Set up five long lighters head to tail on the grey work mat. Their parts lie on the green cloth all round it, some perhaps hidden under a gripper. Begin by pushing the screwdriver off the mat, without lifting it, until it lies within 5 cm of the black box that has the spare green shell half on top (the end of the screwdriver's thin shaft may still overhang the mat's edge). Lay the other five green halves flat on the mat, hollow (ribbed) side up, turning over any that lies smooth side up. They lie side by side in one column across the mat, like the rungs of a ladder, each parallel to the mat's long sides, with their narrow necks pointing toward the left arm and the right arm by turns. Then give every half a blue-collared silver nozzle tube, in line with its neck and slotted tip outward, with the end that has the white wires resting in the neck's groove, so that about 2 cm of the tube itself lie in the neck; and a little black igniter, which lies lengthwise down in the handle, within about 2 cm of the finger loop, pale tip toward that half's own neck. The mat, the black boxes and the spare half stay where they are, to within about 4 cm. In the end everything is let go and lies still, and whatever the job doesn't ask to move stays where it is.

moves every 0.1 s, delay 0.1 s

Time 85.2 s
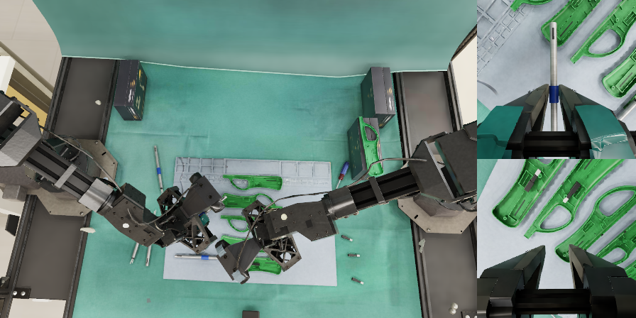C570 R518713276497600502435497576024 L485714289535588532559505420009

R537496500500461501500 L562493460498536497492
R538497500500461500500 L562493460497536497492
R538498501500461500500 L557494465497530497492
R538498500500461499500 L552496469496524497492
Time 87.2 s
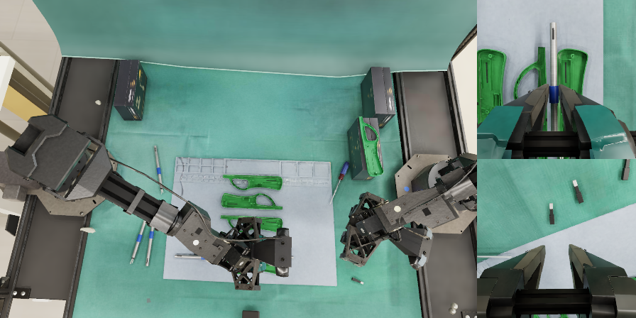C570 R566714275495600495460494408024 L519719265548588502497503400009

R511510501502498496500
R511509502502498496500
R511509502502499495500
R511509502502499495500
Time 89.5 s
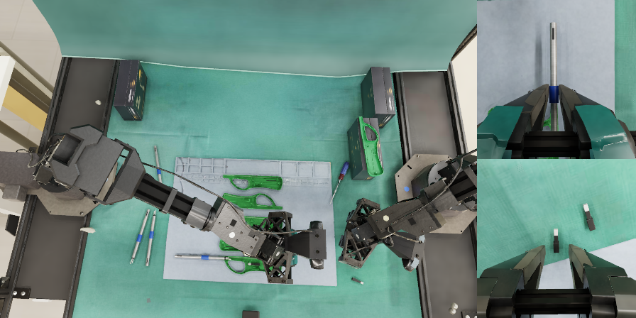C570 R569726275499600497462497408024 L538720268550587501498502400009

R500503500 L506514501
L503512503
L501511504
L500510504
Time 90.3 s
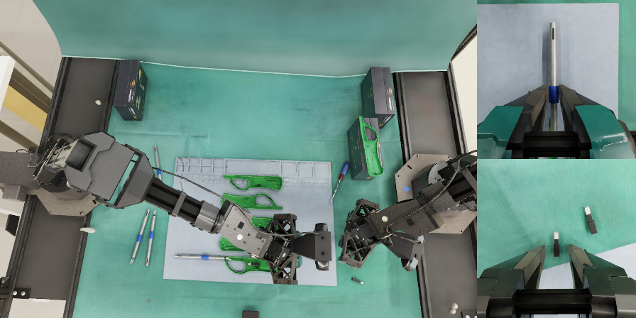C570 R569727275499600497462497408024 L540724268549587501497503400009

L500502501
hold
hold
hold
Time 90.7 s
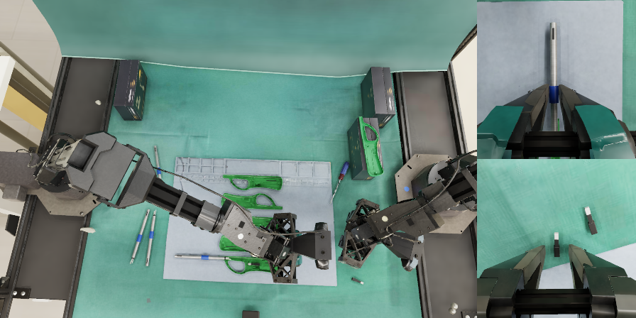C570 R569727275499600497462497408024 L540724268549587501498503400009

hold
R499500500499500500476 L500502500
R500500500500499500476 L501503499
R499500500500500500489 L500503500
L500503500
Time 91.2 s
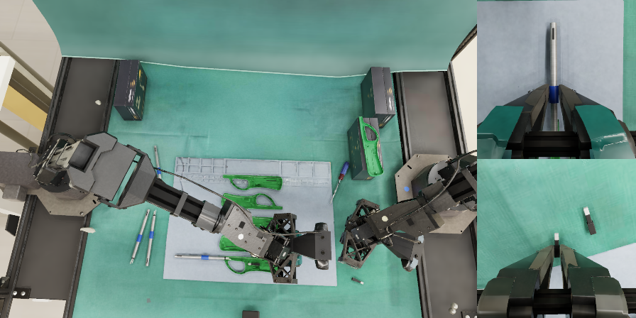C570 R569727275499600497462497408005 L540725268549587501497503400009

R495494498499500502500 L501501501500500500514
R493488496498500503500 L500501500500500500511
R491475496499502503496 L500500501500499500508
R491464497499504502496
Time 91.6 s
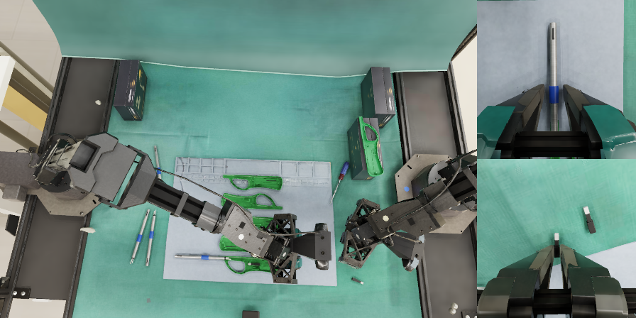C570 R569725275499600497461497408005 L540726268549587501497503400019

R484465499499516502496 L500494500
R478471501499527502496 L501488500500500499500
R473480503499536502496 L499475499500499499500
R471484503499538502496 L497463500499498499500
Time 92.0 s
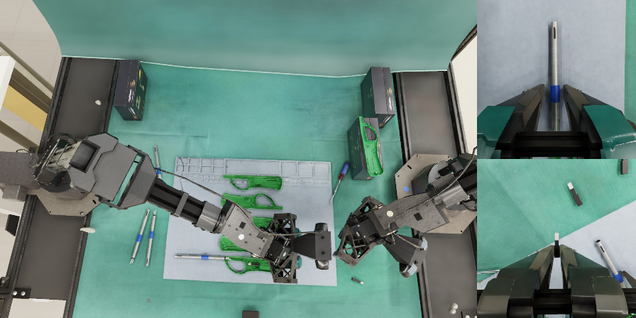C570 R565716275498600497441497419005 L540725269548588502498504400019

R470490503500539502496 L476457500498488500500
R470492504500540502496 L455461501499478502500
R470494504500540501496 L435473502499471505510
R470495504500540501496 L424483500499469507510
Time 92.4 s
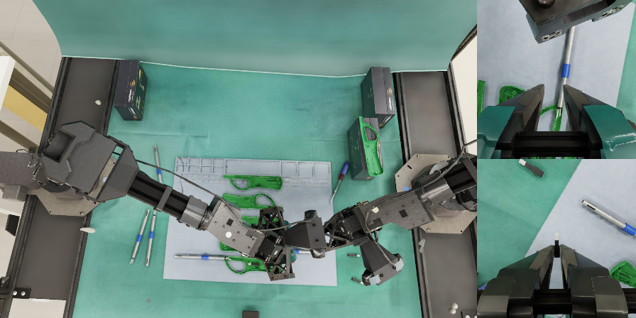C570 R556714278497600499410497457005 L531715272544589510519502402021

R469495504500539502496 L419488502498468507505
R469495504500539502496 L419491505498467507500
R469494504499540502496 L418493507497466507500
R469494504499540503496 L418494507496466507500
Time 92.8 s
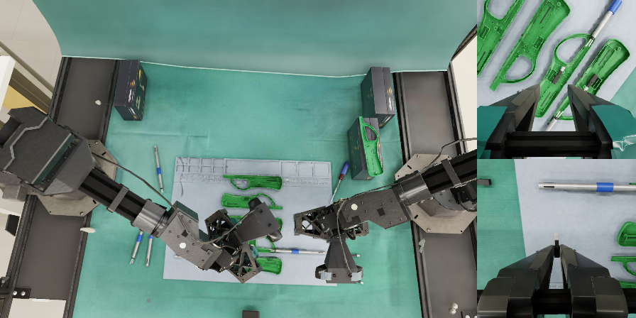C570 R547714280498600501400497506005 L504712275529593522559501419028

R470495504499540502496 L418494506495467506500
R469494504499540502496 L416496507495466506500
R469494503499540502496 L416497506494466506500
R468494504499540503496 L416499507494466506500
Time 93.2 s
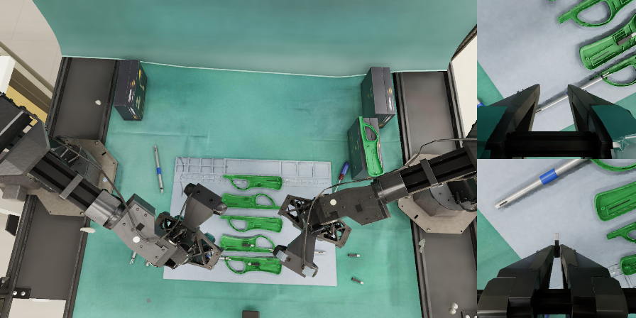C570 R539714284499600503416498554005 L477709278512596524588500453028

R468494504500540503496 L425503507495471505500
R468493504500540503496 L434507507496475504500
R466494504499539503496 L453515505498484504500
R465494505499539503496 L467521504499490503500
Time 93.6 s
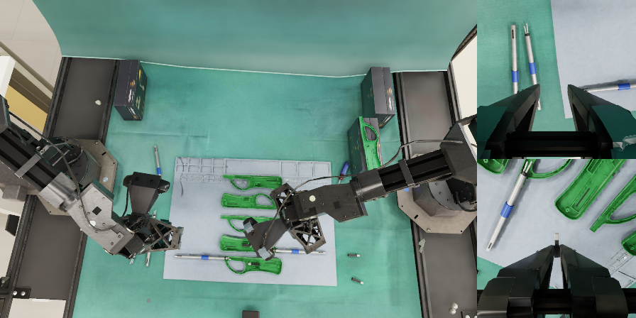C570 R531715286501600504453497588005 L453708281502598518599500488028

R465496504499537504496 L481522504501496503500
R466497503500533504496 L488520503502499503500
R469499501499523504496 L491515503502500503500
R471502499499514504496 L491511504503500503500
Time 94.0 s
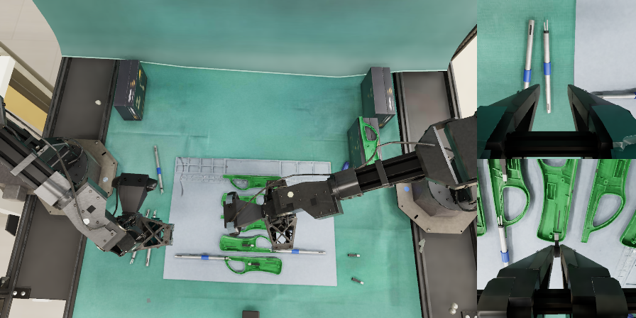C570 R523717288502600504495497600005 L449713281501599515600500494028

R475502499499507504496 L491509504503500503500
R478501499500504504496 L491508504503500504500
R483496499500502504496 L491508504503501504500
R486492500500501504496 L491508504503501504500
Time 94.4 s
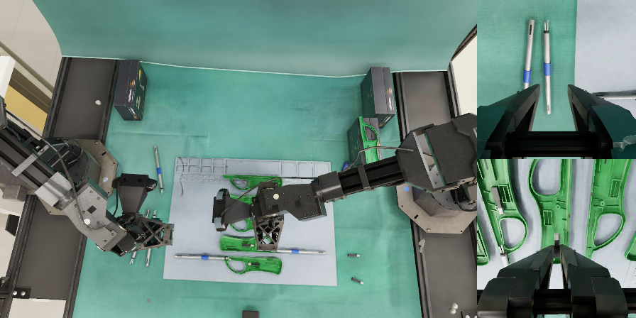C570 R518721288503600503504496600005 L449714281501599515600500494028

R489490500499501504496 L493506503503501503500
R490489500499501504496 L496503501
R490490500499501504496 L497502501
R490489501499501504496
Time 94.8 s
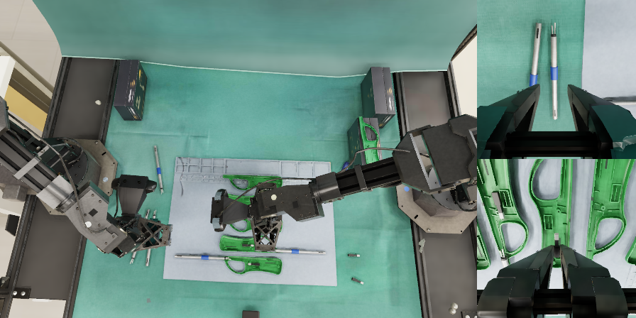C570 R517721288503600503504497600005 L447715282498598518600503493028

R492491501500501503496
R495493501
R497494500
R498495500
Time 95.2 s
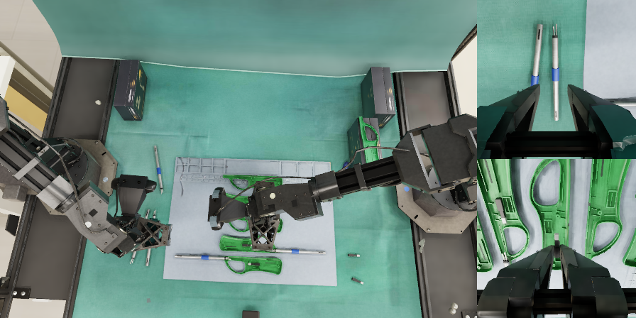C570 R515720288501600503505497600005 L447716282498598518600503493028

R499496500
R499496499
R500497500
R500498500
hold
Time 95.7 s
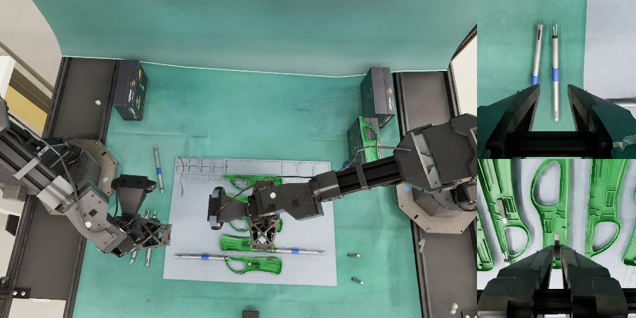C570 R515719288500600503505497600005 L447716282498598518600503493028

hold
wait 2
R499502499 L501504500
R498504499 L501509500
R496507499 L500517501
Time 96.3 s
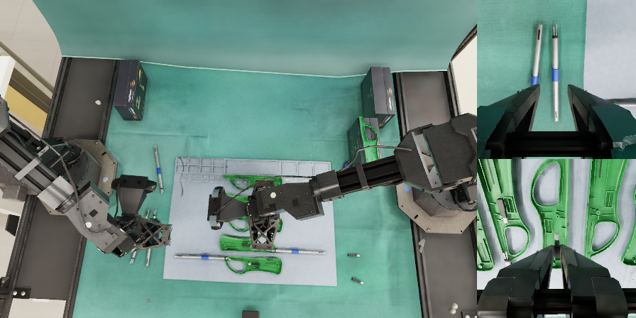C570 R514719288500600503505497600005 L447716282498598518600503493028

R495512499 L501522501
R494515499 L501523502
R496517499 L501522502
R497516499 L501517501
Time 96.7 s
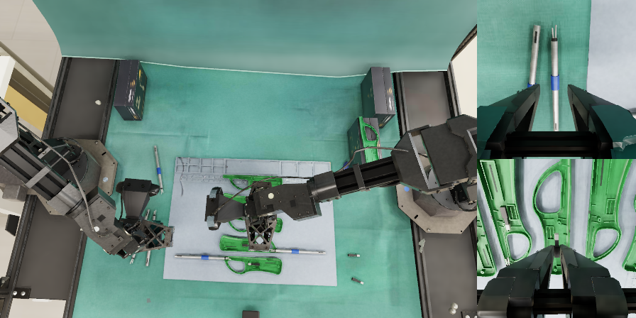C570 R513720288498600503505497600005 L447723282498598518600503493028

R498513499 L501512501
R499511500 L500507502
R501510500 L500504501
R501509500 L500502501
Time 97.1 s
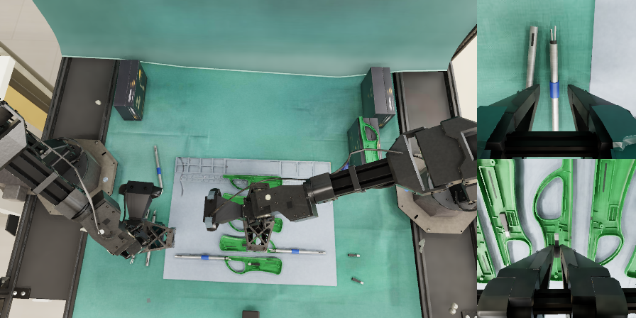C570 R512722288498600503505497600005 L447727282498598518600503493028

R501509500
R500506500
R500504500
R500502500
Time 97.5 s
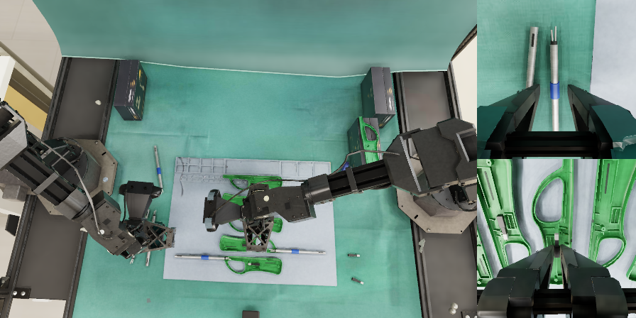C570 R512724288500600503505497600005 L447728282498598518600503493028

hold
hold
hold
R500502500 L501500501499499500472
R500503500 L500501501500500500472
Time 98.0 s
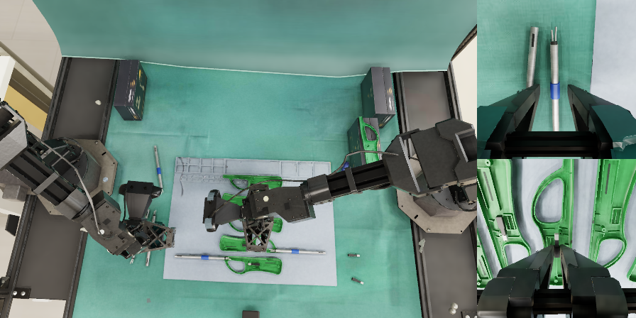C570 R512724288500600503505497600005 L447728282498598518600503493022

R500504500 L500501501500500500486
R501504500 L500500500500500500492
R501503500500499500514 L503494498499500499492
R501502500500499500507 L506488495498500497492
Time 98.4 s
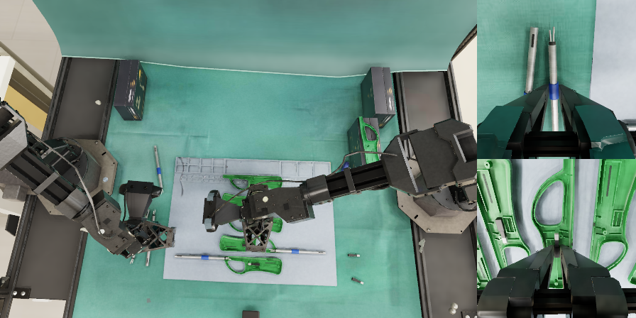C570 R511725288499600503505497600006 L447728282498598518600503494009

L508475495498502497492
R502501500 L509464496498504498492
R501495501 L514466499498516499492
R501490500499500501500 L520472504499527499492
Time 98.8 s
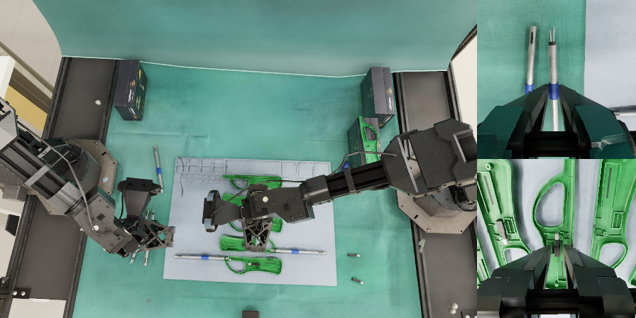C570 R511725288499600503505497600012 L448721282499598518599503488009

R504477499 L525481506499534499492
R505463498 L528486507500538499492
R531461492 L529491508500539498492
R554467483500499501500 L530493507499539497492
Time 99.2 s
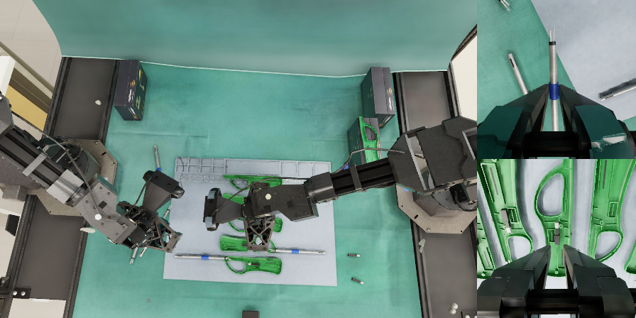C570 R513719288499600503506497600012 L455716285505598517584505446009

R573478476500498500513 L531494507499539497492
R581487472500498500513 L531495506499539497492
R583492474500498500507 L532497506499539497492
R584494476 L533499506500539497492
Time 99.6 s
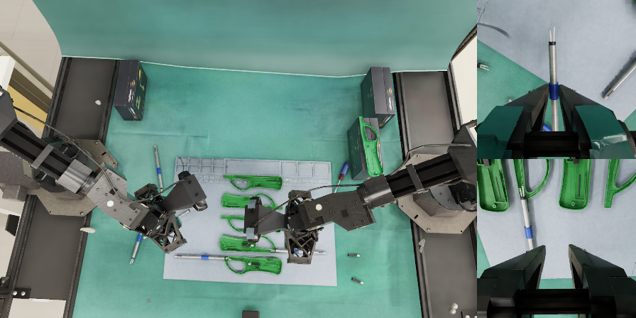C570 R536711279499600503505497600024 L464716287513598512546505412009

R579498478 L533501504499535497492
R575501480 L532503503499532497492
R556510487 L531505500498522497492
R540518492 L529506497498514497492
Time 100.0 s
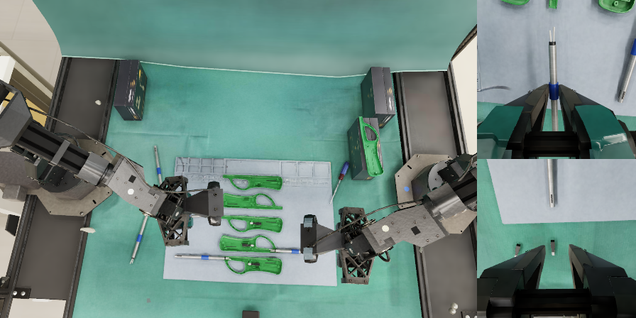C570 R561710270498600502505498600024 L473718289517598506503505400009

R521521497 L524506495499506497492
R512520500 L520506493499502497492
R507514501 L516501494499501497492
R507510502502500497500 L511497496499501497492
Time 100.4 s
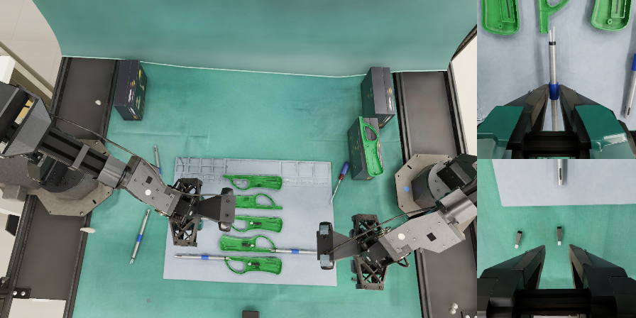C570 R567714268496600501504499600024 L478722288517598504495505400009

R507508502502500497500 L509495496499501497492
R507507502502500497500 L509494496499501497492
R507506502 L509494497499501497492
R507506502 L508494497
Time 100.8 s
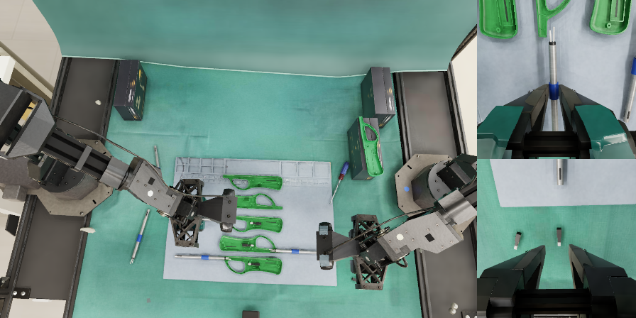C570 R567715268497600501505499600024 L479723288518598504495505400009

R506505502 L506495498
R504504501 L504497498
R502502501 L503498499
R502501501 L502498499
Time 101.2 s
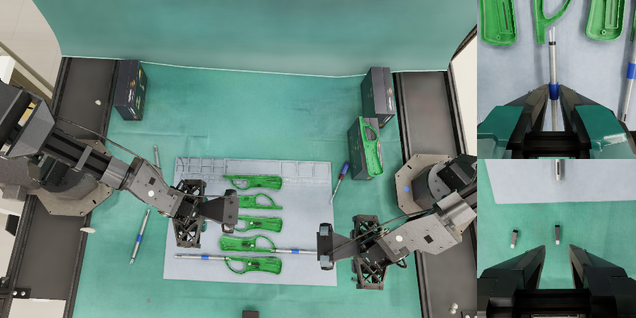C570 R569717268499600503504498600024 L481722287519598503494504400009

hold
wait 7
R499504500 L502501505
R499507499 L504503509
R499514499 L506505511
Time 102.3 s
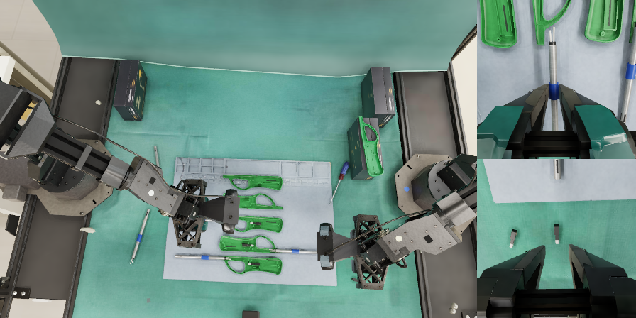C570 R569717268499600503504497600024 L481722288520598503494504400009

R499519499 L507508510
R499520499 L506510506
R500519500 L505511503
R501515500 L503510501
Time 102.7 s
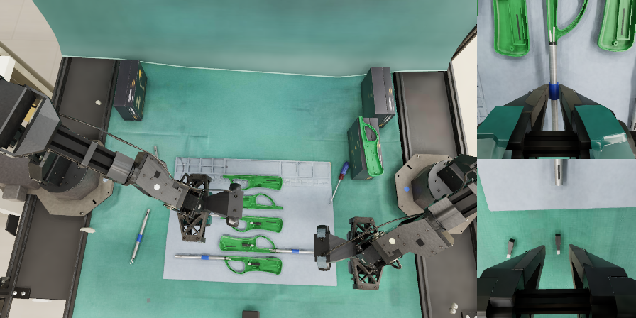C570 R569723268499600503505497600024 L484723290521598502494504400009

R500511500 L502509500
R500507500 L501506500
R500504500 L500505501
R500503500 L500505501
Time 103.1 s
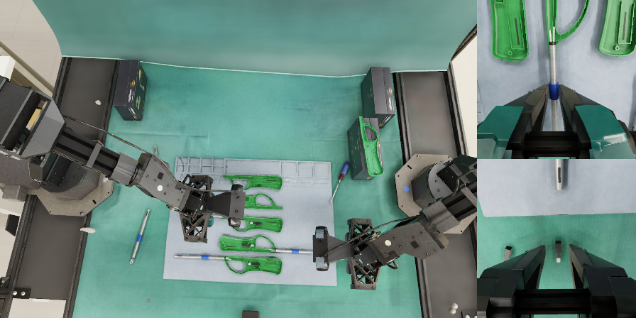C570 R568726268499600503505498600024 L485724290521598502494504400009

R500502500 L500505501
L499505502
L499503501
L499502500
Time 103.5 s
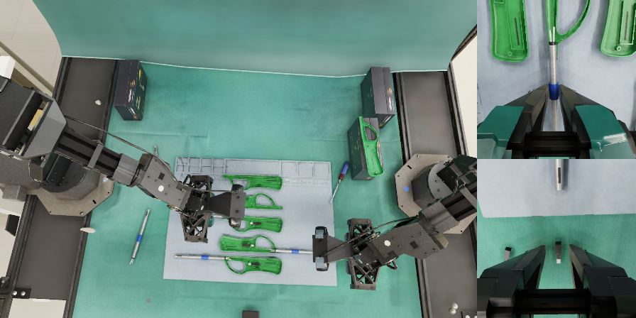C570 R569726268499600503505497600024 L485725290520598502494504400009

hold
hold
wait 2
R500500501500501501476 L500502500
R500500500500501501476 L501503500
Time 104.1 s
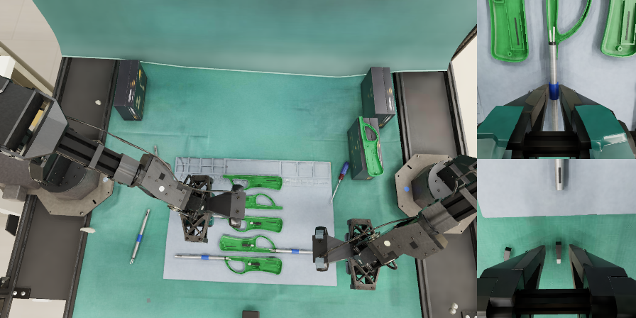C570 R569727268499600503505497600018 L485725290520598503494504400009

R500500500500500500489 L501503500
L501503500
R497493498499500501500 L500502500500501500514
R493487495498500503500 L501500500500501500512
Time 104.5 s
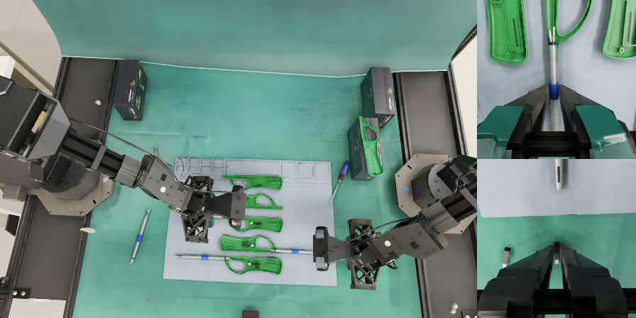C570 R569727268499600503505497600005 L485726290520598503494504400010

R492475496498500503496 L500500500500500500508
R490464496498500503496
R472463509 L501495500
R453467521 L501490500499500499500
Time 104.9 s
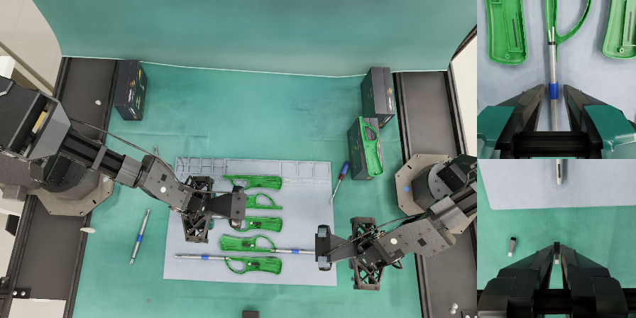C570 R568720268499600502504498600005 L485726290520598503494504400019

R435478533499502501496 L496477499
R429488538 L492466499499498498500
R427495539 L475464495500487499500
R427496539500502500496 L459470491500477500500
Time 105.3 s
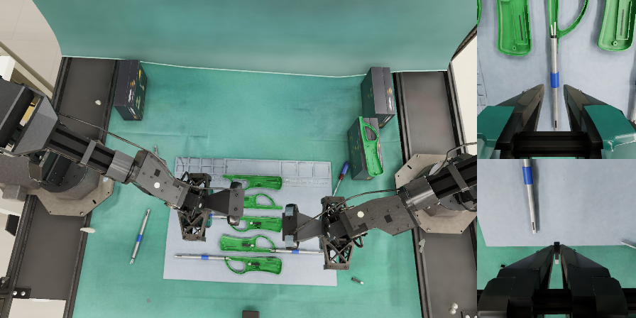C570 R549714279499600502503498600005 L483719291520598503498503400019

R427496540 L447479486500470500509
R427496541 L443487486500468501509
R432499536 L446491487501467501506
R437501532500502501496 L449494488501466501500
